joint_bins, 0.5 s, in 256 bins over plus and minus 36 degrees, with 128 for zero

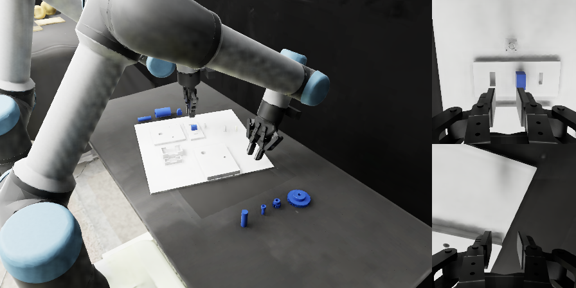R joints -180 -53 82 -95 -91 0, 590 -124 67, -41 -1 -91, -1 -100 1, 27. L joints -201 -70 110 -130 -90 -3, 556 177 83, 0 0 -100, -31 -95 0, 22. Camera 19 -702 660, 49 66 -57, 81 -59 0

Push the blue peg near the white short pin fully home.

87 80 218 35 129 125 80 128 128 128 128 128 128 67
